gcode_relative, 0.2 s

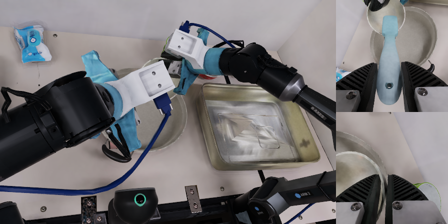R 355 -55 218, 60 39 -70, 80 -40 46, 9. L 183 85 294, 55 -40 -74, -82 -41 -39, 30. Camera -107 193 734, 48 -35 -80, -18 -94 30

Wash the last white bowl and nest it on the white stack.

T1 G91 G1 X3.6 Y12.8 Z-3.8 A0.0 B-6.0 C4.3 S0.0
T2 G91 G1 X-4.0 Y19.2 Z5.9 A-2.8 B0.4 C0.6 S0.0
